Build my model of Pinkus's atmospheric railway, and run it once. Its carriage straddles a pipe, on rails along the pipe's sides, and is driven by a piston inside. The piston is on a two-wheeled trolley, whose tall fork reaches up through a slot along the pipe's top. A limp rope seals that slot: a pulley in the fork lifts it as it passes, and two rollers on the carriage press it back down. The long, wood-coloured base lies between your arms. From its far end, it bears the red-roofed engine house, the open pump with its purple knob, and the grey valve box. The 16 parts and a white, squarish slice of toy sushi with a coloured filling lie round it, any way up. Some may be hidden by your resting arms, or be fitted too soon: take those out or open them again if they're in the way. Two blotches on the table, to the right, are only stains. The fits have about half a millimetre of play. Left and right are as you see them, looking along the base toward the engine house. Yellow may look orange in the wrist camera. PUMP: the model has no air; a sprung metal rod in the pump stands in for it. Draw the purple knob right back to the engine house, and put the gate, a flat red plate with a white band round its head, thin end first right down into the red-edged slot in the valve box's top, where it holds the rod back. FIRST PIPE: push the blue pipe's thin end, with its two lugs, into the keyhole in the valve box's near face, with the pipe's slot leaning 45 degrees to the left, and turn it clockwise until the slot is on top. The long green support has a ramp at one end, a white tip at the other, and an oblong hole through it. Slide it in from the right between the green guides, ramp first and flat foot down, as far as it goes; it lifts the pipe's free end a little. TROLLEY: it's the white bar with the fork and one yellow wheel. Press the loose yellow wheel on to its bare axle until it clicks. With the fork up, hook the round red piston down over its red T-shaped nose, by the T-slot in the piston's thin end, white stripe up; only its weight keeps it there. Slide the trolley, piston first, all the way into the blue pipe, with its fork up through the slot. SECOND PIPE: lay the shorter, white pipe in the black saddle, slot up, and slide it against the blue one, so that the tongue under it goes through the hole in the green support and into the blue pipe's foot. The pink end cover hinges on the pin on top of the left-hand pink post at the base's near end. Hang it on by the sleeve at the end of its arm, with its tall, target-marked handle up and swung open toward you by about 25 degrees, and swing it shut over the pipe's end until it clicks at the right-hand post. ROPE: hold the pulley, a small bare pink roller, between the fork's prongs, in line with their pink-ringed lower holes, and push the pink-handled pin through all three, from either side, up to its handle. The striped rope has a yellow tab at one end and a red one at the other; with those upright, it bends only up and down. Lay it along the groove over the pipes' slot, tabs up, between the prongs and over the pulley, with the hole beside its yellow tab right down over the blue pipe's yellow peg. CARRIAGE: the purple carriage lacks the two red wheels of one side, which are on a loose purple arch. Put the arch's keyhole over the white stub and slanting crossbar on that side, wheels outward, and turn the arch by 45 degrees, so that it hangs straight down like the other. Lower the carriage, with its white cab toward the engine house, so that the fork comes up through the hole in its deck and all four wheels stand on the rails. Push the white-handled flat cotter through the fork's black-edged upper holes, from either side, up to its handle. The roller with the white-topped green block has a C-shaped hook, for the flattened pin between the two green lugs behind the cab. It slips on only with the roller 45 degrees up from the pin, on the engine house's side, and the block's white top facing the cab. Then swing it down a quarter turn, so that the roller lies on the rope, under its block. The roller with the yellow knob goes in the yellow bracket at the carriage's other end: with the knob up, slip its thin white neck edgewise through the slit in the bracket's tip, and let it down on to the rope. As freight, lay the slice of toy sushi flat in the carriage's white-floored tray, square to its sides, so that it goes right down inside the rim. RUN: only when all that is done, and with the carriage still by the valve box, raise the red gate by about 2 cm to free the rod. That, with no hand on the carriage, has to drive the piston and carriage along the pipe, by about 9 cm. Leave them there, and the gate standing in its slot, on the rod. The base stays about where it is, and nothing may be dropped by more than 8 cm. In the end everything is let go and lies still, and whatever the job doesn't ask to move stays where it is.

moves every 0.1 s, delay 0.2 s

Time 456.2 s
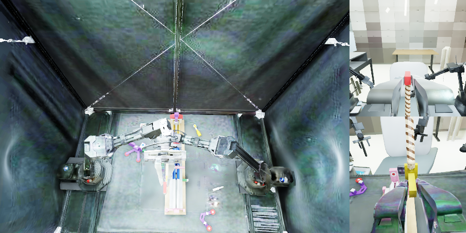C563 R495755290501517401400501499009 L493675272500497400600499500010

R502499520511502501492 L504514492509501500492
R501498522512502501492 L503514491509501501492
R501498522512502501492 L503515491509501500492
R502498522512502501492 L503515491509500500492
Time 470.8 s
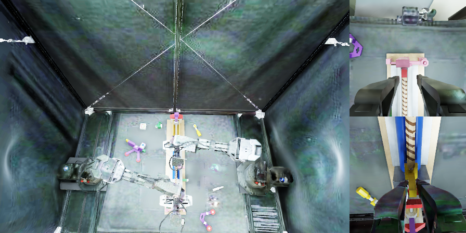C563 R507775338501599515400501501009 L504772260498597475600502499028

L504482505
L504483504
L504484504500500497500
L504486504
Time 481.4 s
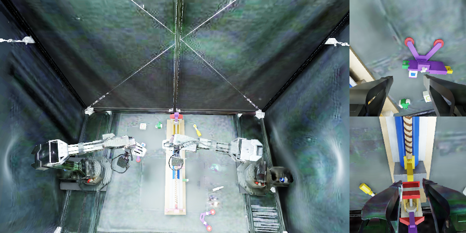C563 R507770337501599515400501502028 L451773334508599510591497459050

L486519511501502504500
L488517508501502504500
L490515506501502503500
L490515505500501503500
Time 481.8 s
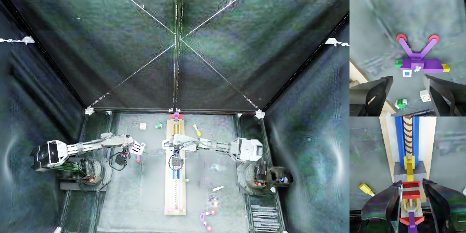C563 R507770337501599515400501502028 L448777338509599512590497456050

L490515504500501504500
L490514505500501504500
L490514504500502504500
L491513502499501504500
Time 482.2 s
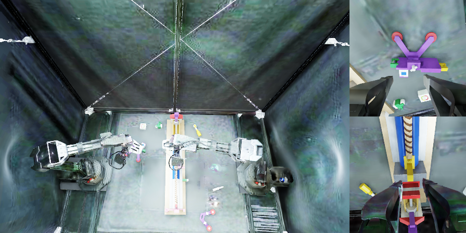C563 R507770337501599515400501502028 L447779340509599513589498455050

L492512500499501504500
L494511500499501504500
L494510499499501504500
L494510499499500504500
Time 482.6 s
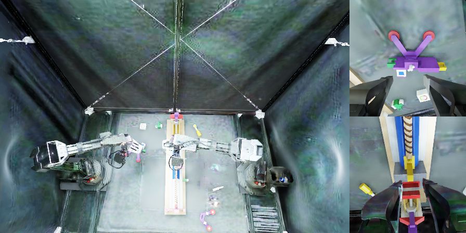C563 R507770337501599515400501502028 L446780342509599514589498455050

L493510499499500504500
L495508499499500503500
L497505499
L499503500
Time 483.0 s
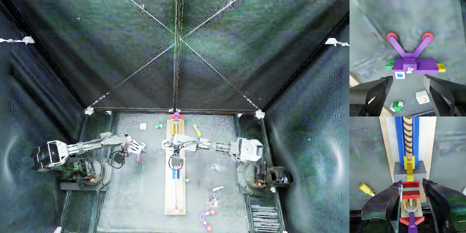C563 R507770337501599515400501502028 L445781341507599513589499454050

L499502500
hold
hold
hold
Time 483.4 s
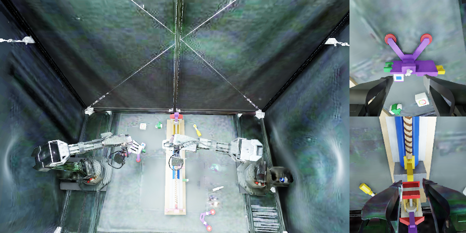C563 R507770337501599515400501502028 L444782341506599513589500454050

L500509500
L499516502
L500517502
L500516502
L500513501
L500510501
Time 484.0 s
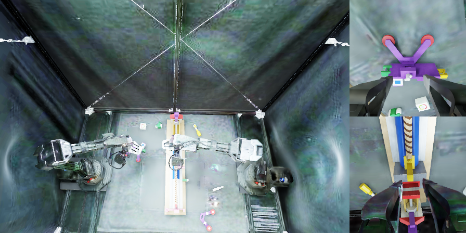C563 R507770337501599515400501502028 L444787342506599513589500454050

L500509501
L500506501
L500506501
L500507501
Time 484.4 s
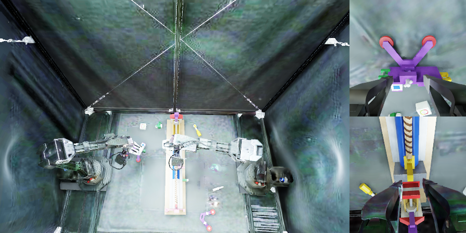C563 R507770337501599515400501502028 L444791342506599513589500454050

L500508501
L500505501
hold
hold
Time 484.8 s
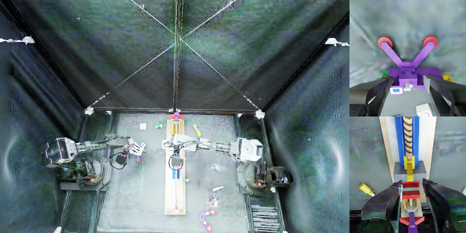C563 R507770337501599515400501502028 L445793342506599513589500454050

hold
hold
L500500500500499500460
L500500500500500500460
L500499500500500500464
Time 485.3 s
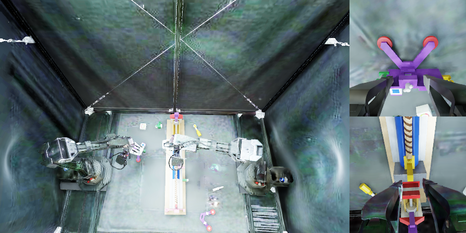C563 R507770337501599515400501502028 L445793342506599513589500454043

L501499500500500500471
L500500500500500500471
L501499500500500499471
hold
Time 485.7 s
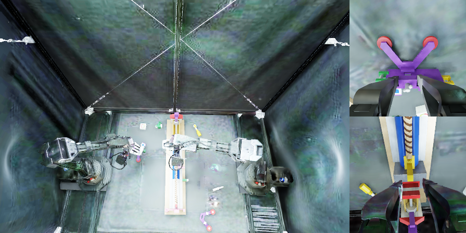C563 R507770337501599515400501502028 L445793342506599513589500454030

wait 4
R500497495498505500514
R500494490496511499514
R498491488496513499509
R498492486495513499500
R498494485495514499500
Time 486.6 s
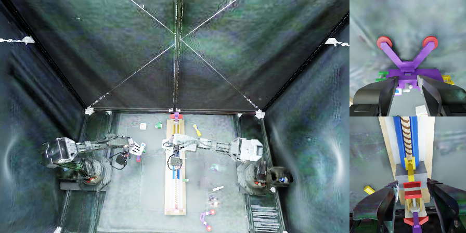C563 R507768336502599512400501510041 L444793342506599513589500455030

R498494485495513499500
R498494485495514498500
R498495484495514498500
R498495485495513498500
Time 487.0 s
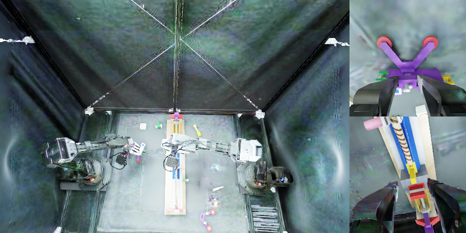C563 R507765331504600507404503526042 L444793342506599513589500454030

R497495485495513498500
R497494485495514498500
R497495485495513498500
R498496487496511499500 L500494500
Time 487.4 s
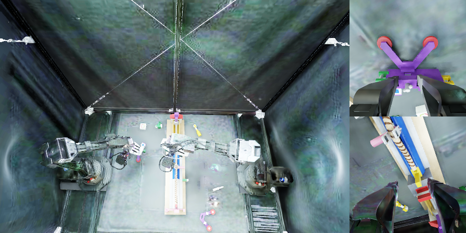C563 R507762327507600500410506542042 L444793342506599513589500455030

R498497489496509499500 L501488500
R498497490496508499500 L501484499
R498497490497508499500 L503481500
R498498490497508499500 L505480500
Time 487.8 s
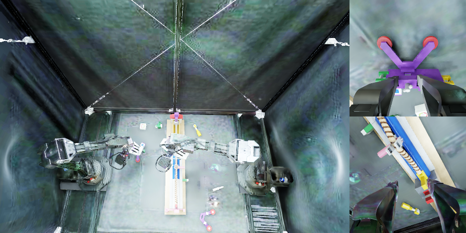C563 R506759323508600495416509554042 L444791342506599512589500455030

R498499493498506500500 L505485500
R497499493498505500500 L508488496503501498490
R498499493497505499500 L511489492505501497490
R498497492497506499500 L514488488506502496490
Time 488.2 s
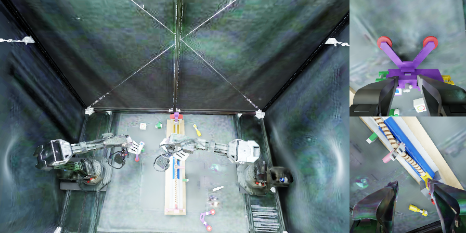C563 R506758321508599492421511561042 L443787342506599513590500455030

R498498492497507499500 L513490486506502497490
R497499491497507499500 L511491487505502497490
R498498491497506499500 L510491487505502497490
R498499493498505500500 L508493488504501498490
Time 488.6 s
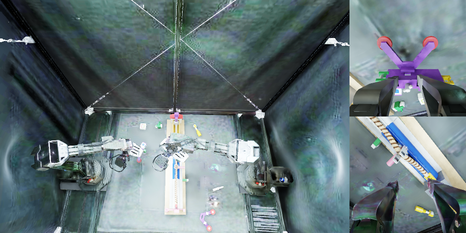C563 R506756319508599489426513566042 L447783339510598519589499455030

R498499492498505500500 L508493488505501498490
R497498493498506500500 L509494487506501498490
R498497492498506500500 L511493486506502497490
R497496491498506500500 L511493485506502497490
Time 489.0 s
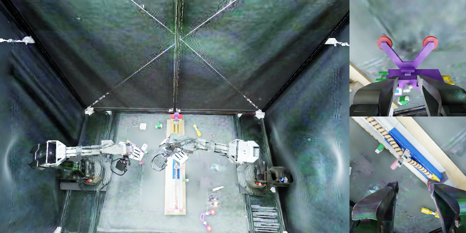C563 R506756317507599486431515571042 L450780335513596524589499455030

R498495491497506500500 L510493485506502498490
R498494492497506500500 L510493485506502498490
R498495493498506500500 L510493488505502497490
R498495493498505500500 L511493488505502497490
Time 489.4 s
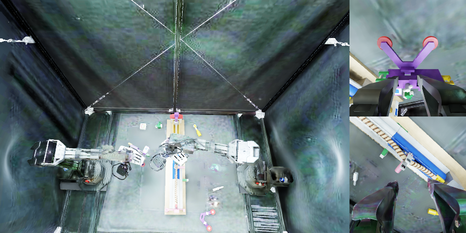C563 R506755315507598484437517576042 L452778330517594530589499455030

R497494492497506501500 L511492487506501497490
R497494491497506501500 L513490486507501496490
R497494492498506500500 L514490485506502496490
R498492491498506501500 L514491485506502496490
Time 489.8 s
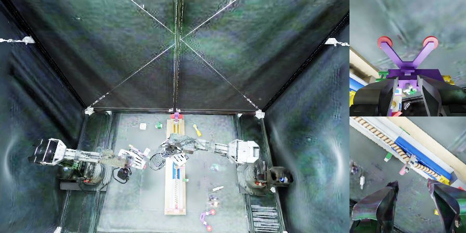C563 R505754313507598481443520579042 L454776327519591536589499454030

R498493492497506501500 L515491485506502496490
R498493493498505501500 L513492486506502497490
R499493493498506501500 L513491487506501497490
R498492493498506501500 L513491486506501497490
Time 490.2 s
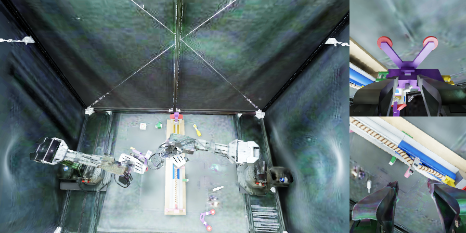C563 R505753311506597478449522583042 L457774322523588542589499454030

R499491491497506501500 L514491485506502496490
R499492491497506501500 L515490485506502496490
R498492491498506501500 L515490484507502496490
R499492492498507501500 L514490484507501496490
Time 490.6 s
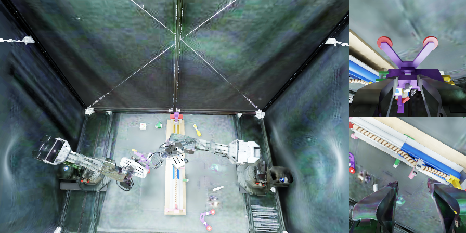C563 R505752309505597476455524586042 L460772318526584547588499453030

R499493492498505501500 L513491485505501496490
R499492492498505501500 L513491486505502497490
R499493492498506500500 L513490485506502496490
R499493491497506500500 L514490484506502496490
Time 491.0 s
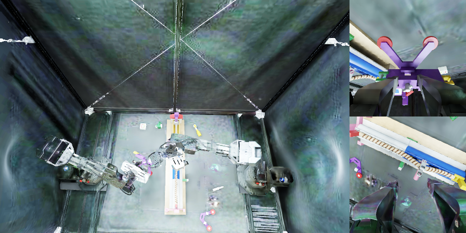C563 R505750307503596474462526589042 L463770314529580552588499453030

R499493491497506501500 L514490483506501495490
R499492491497506501500 L514490484506501496490
R499492491498506501500 L514489483506501496490
R500494492498505500500 L512490485506501496490
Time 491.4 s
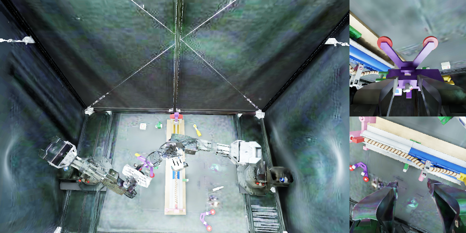C563 R504749305502596471469528591042 L466767310532575557588499452030

R500495492498506500500 L512490485506501496490
R500494491497506500500 L513490484506502495490
R500494491497506500500 L513489483506502495490
R500494491497506500500 L513489482506502495490
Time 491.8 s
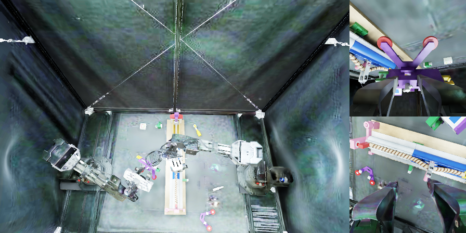C563 R504747304500595469475530592042 L469765306534570562588500452030

R500495491497506500500 L513489482506502495490
R500495491497506500500 L513489482506501495490
R500496492498505500500 L512490484505501495490
R501496492498506500500 L512489484506501495490
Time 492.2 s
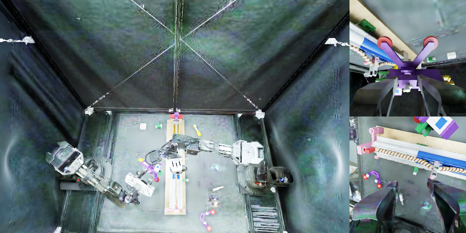C563 R503746302498594467483532593042 L472763302537565566587499451030

R501495492498506500500 L512489484506501496490
R500495492497506500500 L513488483506502495490
R500496491497506500500 L513489482506502495490
R500496491497506500500 L513488482506501494490
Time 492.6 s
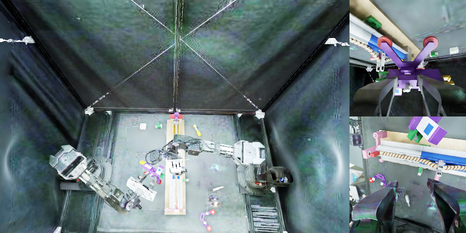C563 R503744300496594465490534593042 L475761298539559570587500451030

R500495491497507500500 L512488482506501495490
R500495492498505500500 L511488484505501495490
R501496492498505500500 L510489484505502495490
R500495491498506500500 L511488483506502494490
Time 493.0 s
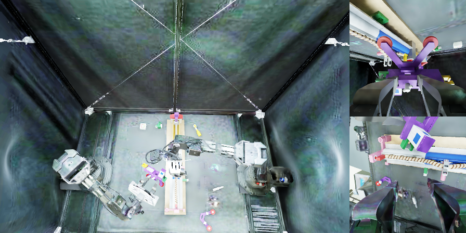C563 R503743298494593463497536593042 L478758293541553574587500451030

R500495491497506500500 L512488481506502494490
R500496491497506500500 L512487481506501495490
R500496492497506500500 L512487481506501494490
R500495491498506500500 L511487481506502494490
